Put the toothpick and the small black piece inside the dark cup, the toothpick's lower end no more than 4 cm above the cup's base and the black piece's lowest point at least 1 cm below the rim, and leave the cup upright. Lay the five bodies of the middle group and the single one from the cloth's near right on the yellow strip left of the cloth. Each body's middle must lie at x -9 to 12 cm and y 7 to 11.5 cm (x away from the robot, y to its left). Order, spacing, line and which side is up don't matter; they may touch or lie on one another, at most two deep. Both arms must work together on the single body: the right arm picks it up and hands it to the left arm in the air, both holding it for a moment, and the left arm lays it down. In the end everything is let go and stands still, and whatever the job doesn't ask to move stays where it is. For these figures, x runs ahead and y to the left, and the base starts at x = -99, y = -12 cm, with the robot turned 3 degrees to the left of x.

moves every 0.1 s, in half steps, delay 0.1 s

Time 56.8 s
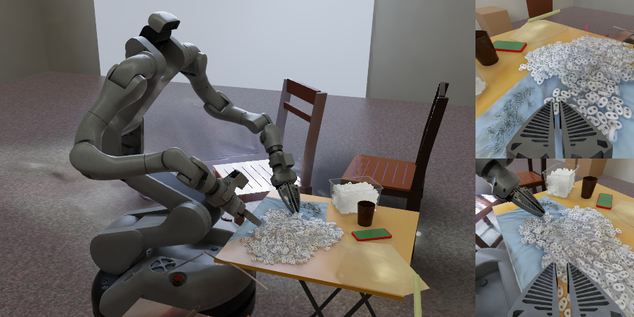C520 R516697633560570539555499417020e384637617 L555707677526568431406501465011e483625801 E500533

L497472499
L497480499
L497494499
hold
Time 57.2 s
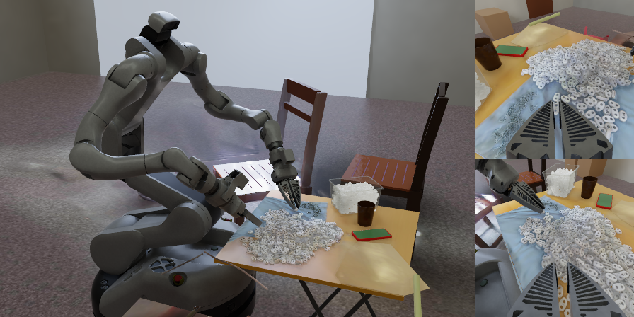C520 R516697633560570539555499417020e384637617 L555704677526568431406501465011e482624802 E500533

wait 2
L536504538499492503500e493496509
L613512628498472501500e477488524
L658518709500458500500e463482538
L616522693501466502500e465484531
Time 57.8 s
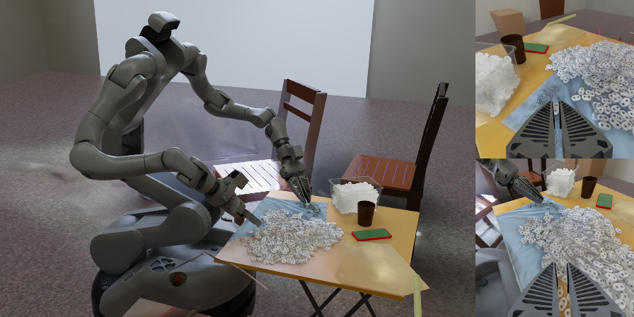C520 R516697632560570539555499417020e384637617 L576704700538567436414502450011e480623804 E500533

L541518596499484503500e482494515
L501512521
L495502498
hold
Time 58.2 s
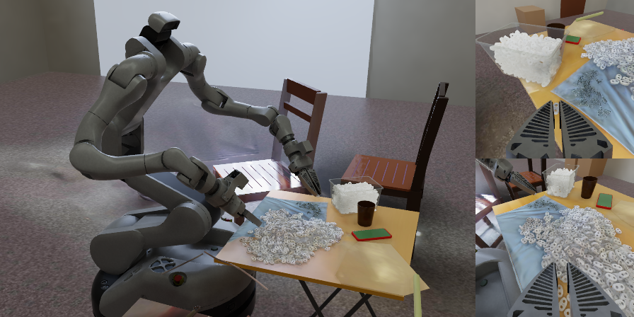C520 R516697632560570539555499417020e384637617 L581706712542567439417500444011e477621807 E500533

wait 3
L501504497
L501508497
L501512497503500501500
L504508499
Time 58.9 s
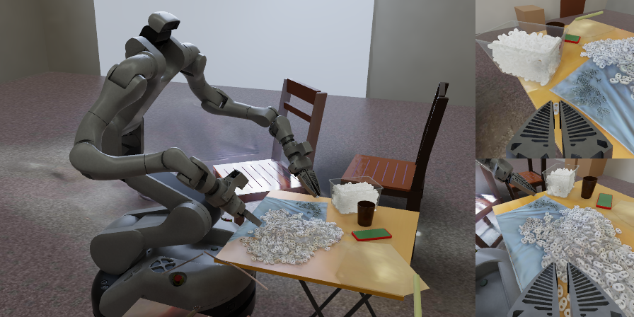C520 R516697632560570539555499417020e384637617 L581707711541567438417500444011e477621807 E500533

L504508500
L503510503
L503506503502500499514
L505502502501500497507
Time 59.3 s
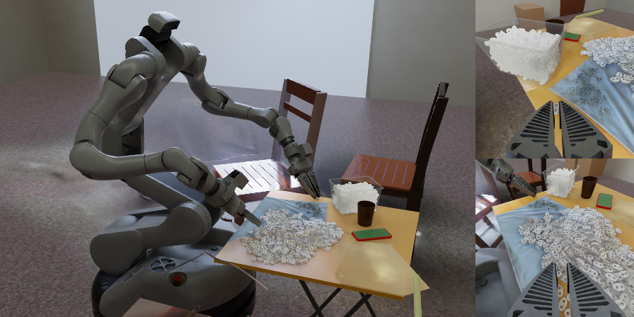C520 R516697632560570539555499417020e384637617 L581708711541568439417500444015e477622807 E500533

L505502502
L503502503
L501504502
hold
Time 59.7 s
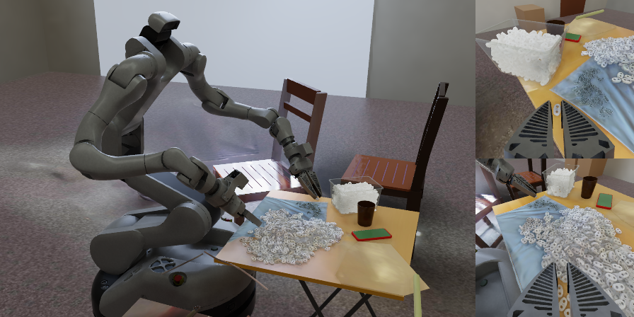C520 R516697632560570539555499417020e384637617 L581708711542567439417501444018e477622807 E500533

hold
L501494502
L501488502
L501482502500500500507
L498480501499500503507
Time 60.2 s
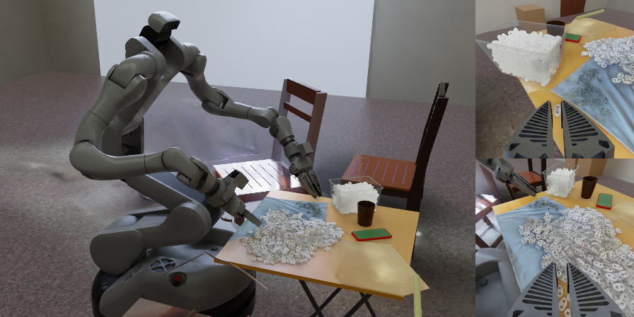C520 R516697632560570539555499417020e384637617 L582707712542568439417501444020e477621807 E500533

L497486499
L497494497
L496496495
L496496495
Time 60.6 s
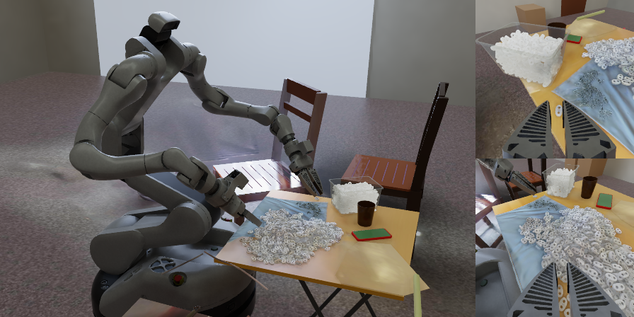C520 R516697632560570539555499417020e384637617 L582706712542568440417501444024e477621807 E500533

L496496495
L499496498
hold
hold
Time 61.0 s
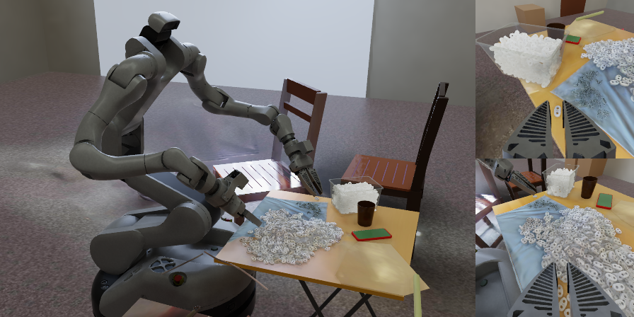C520 R516697632560570539555499417020e384637617 L581705712541568439417500444024e479621807 E500533

hold
L497498482499506498500e507500495
L487492437495520498500e530502482
L473488390490538497500e556502468
L465478368492554495500e579496453
L456474371495562493500e593488446
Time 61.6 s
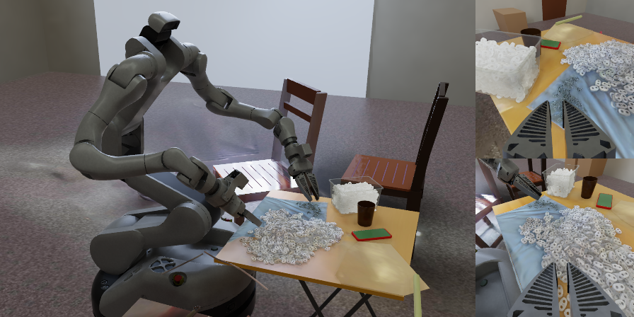C520 R516697632560570539555499417020e384637617 L572705692523564427406496467024e487620802 E500533

L450476397501564491500e594478443
L454484436505560492500e585470448
L468490472508548493500e568470459
L491492493506530493500e544478475
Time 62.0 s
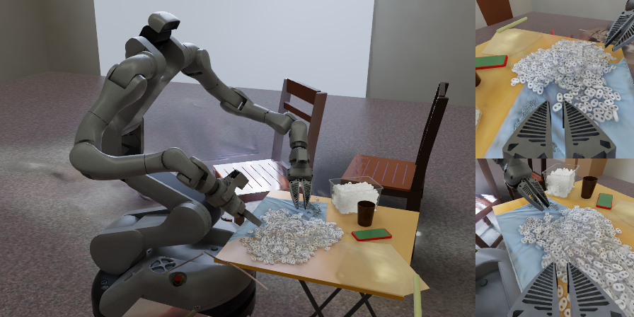C520 R516697632560570539555499417020e384637617 L558704677492566425400498508024e501617793 E500533

L504494500504512494500e519488488
L507498502
L503504503
L501506504
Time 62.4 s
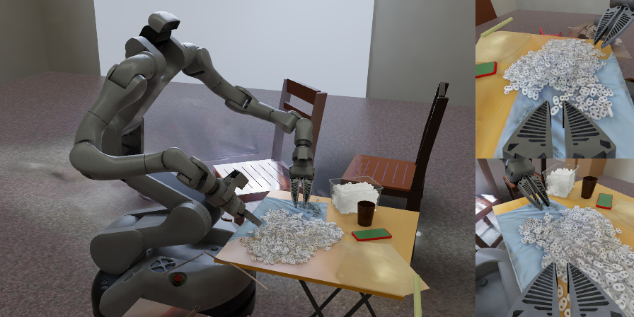C520 R516697632560570539555499417020e384637617 L558702676490567426401500514024e505615791 E500533

L501506504
L501506504
L501504502
hold
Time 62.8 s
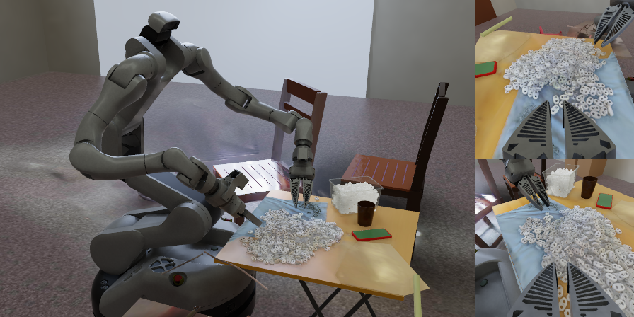C520 R516697632560570539555499417020e384637617 L558703677490567427401500514024e505615790 E500533

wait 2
L503508497
L504516494
L503508492
L502506493
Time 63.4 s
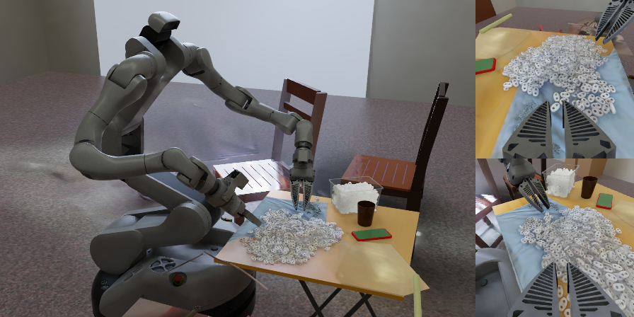C520 R516697632560570539555499417020e384637617 L559705677490568427401500514024e505616790 E500533

L500508494
L500510494
L500508494
L502506493
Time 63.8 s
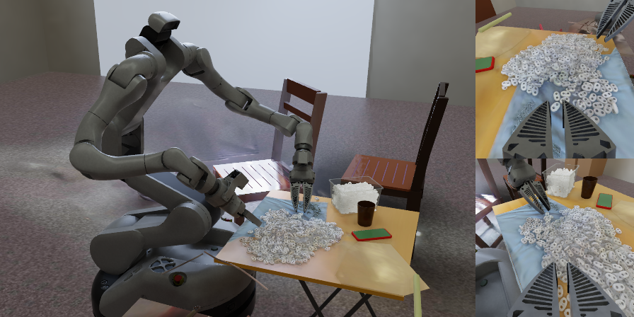C520 R516697632560570539555499417020e384637617 L559707676490568427401500513024e506616789 E500533

L500504494e509494496
L500500494e509492496
L502498495
L502498495
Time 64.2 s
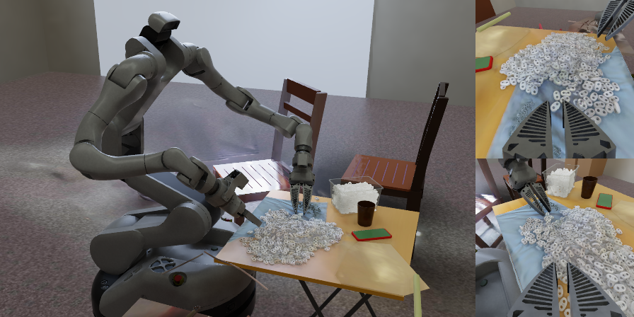C520 R516697632560570539555499417020e384637617 L558708675490568427401500514024e506616788 E500533

L502498493
L500500494
L500502494
L499502496
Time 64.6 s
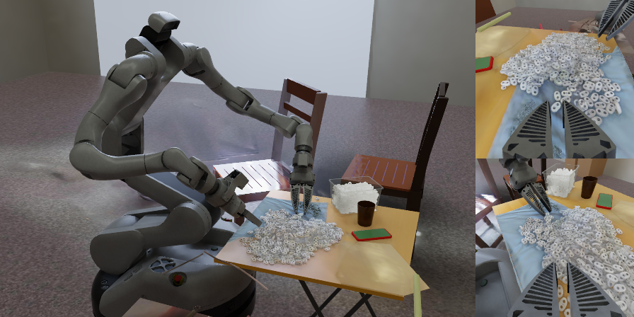C520 R516697632560570539555499417020e384637617 L559708675490568427401501514024e507616788 E500533

hold
L499502498498500501495
L499502498498500501495
L499502498498500501495
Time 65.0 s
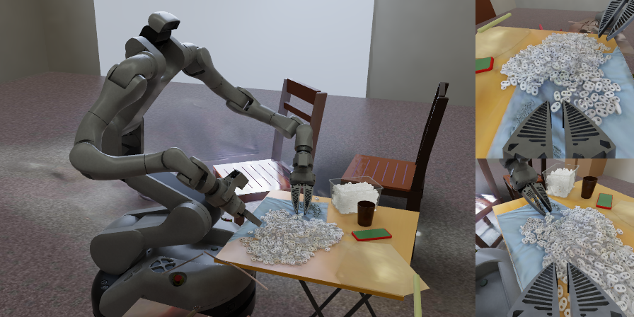C520 R516697632560570539555499417020e384637617 L559708675490567427401501514020e507616787 E500533

L497502499499500503495
L497502499501500502495
L497502499501500502495
L497502499500500500495
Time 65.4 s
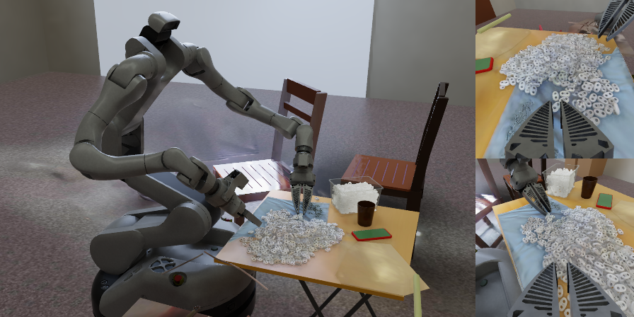C520 R516697632560570539555499417020e384637617 L559708674490567427401501514014e507616787 E500533

L498502501500500500495
L500502500500500500495
L499500498500500500495
L500500500500500500495
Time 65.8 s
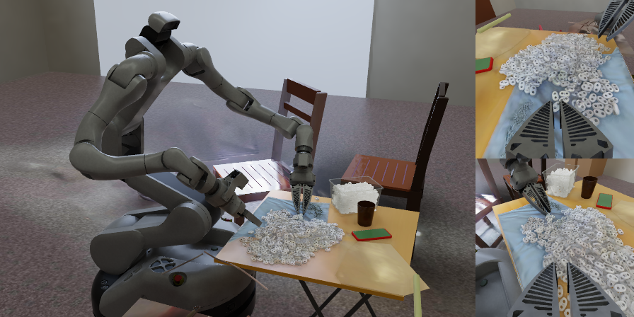C520 R516697632560570539555499417020e384637617 L559708674490567427401501514012e507616787 E500533

L500494500500500500508
L500488500
L500482500
L500476500
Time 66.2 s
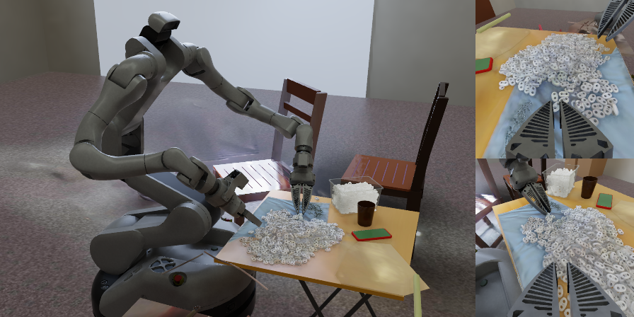C520 R516697632560570539555499417020e384637617 L559707675490568427401501514012e507616788 E500533

L500482500
L499490498
L499494498
L499494498
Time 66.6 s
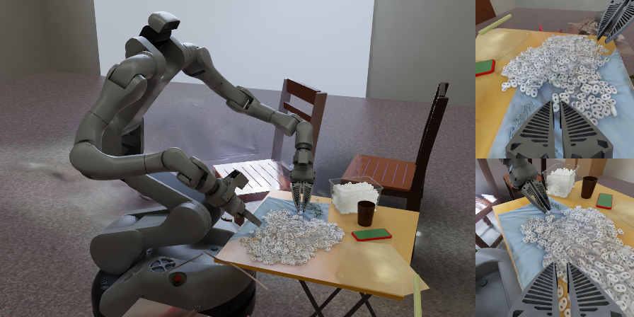C520 R516697632560570539555499417020e384637617 L559706675490568427401501514012e507615788 E500533

L499494498
L499494498
L499494498
hold
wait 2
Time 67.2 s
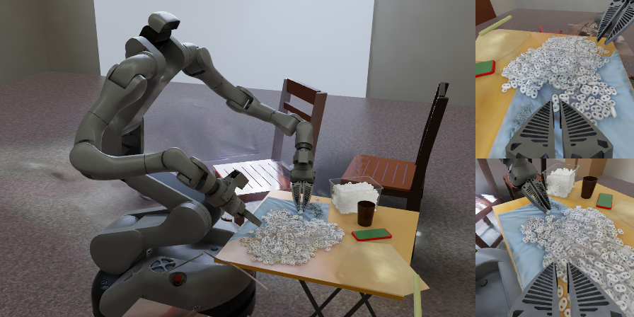C520 R516697632560570539555499417020e384637617 L559705674490567427401501514012e506616789 E500533

hold
L500498494498498501500e494506502
L502494482494488502500e481520505
L503492469490478502500e459538509
L505492473488466502500e435554516
L513496495489456504500e412562521
